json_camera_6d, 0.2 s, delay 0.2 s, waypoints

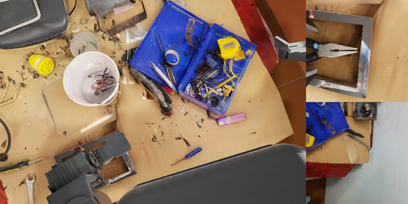R 311 -168 672, -39 -59 71, 87 -48 8, 107. L -164 180 827, 1 17 98, 53 83 -15, 61. Camera 881, 0 -17 -98
{"right": {"position": [0.311, -0.168, 0.672], "rotation": [-0.293, -0.651, -0.700, 0.873, -0.481, 0.082], "gripper": 0.107}, "left": {"position": [-0.164, 0.180, 0.827], "rotation": [0.847, -0.524, 0.088, 0.532, 0.834, -0.150], "gripper": 0.061}}

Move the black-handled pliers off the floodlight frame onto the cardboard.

{"right": {"position": [0.311, -0.168, 0.672], "rotation": [-0.293, -0.651, -0.700, 0.873, -0.481, 0.082], "gripper": 0.107}, "left": {"position": [-0.165, 0.182, 0.834], "rotation": [0.846, -0.527, 0.087, 0.534, 0.832, -0.151], "gripper": 0.005}}
